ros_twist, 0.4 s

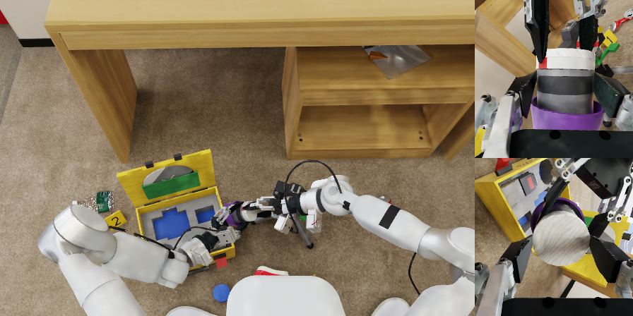R 463 25 326, 9 82 -57, 7 56 82, 63. L 467 44 315, 67 -69 -27, -65 -37 -66, 63. Camera -8 50 1581, 47 1 -88, 0 -100 -1

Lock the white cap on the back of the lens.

right_twist: {linear: {x: -0.002, y: -0.002, z: -0.003}, angular: {x: -0.01, y: 0.00, z: 0.00}}
right_gripper: {position: 0.039}
left_twist: {linear: {x: 0.001, y: -0.003, z: 0.004}, angular: {x: 0.01, y: -0.01, z: 0.01}}
left_gripper: {position: 0.084}
